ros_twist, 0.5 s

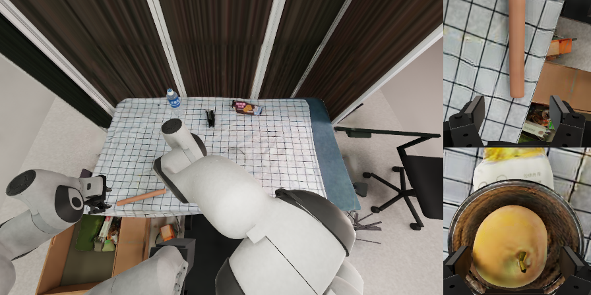R 449 168 107, -4 -3 -100, -23 97 -2, 81. L 257 510 153, 0 0 -100, -95 -30 0, 60. Camera 192 0 874, 41 3 -91, 4 -100 -2

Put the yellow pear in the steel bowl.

right_twist: {linear: {x: 0.000, y: -0.001, z: 0.191}, angular: {x: 0.00, y: 0.00, z: 0.00}}
right_gripper: {position: 0.081}
left_twist: {linear: {x: 0.000, y: 0.000, z: 0.000}, angular: {x: 0.00, y: 0.00, z: 0.00}}
left_gripper: {position: 0.060}
